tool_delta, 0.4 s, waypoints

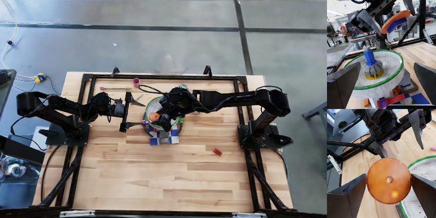R -26 787 325, -80 59 -5, 26 42 87, 62. L -95 840 363, 99 7 -11, -13 21 -97, 79. Camera 1024, 1 91 42, 100 -1 0

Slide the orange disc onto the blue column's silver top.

R506521504485478477460 L494494499497500499501
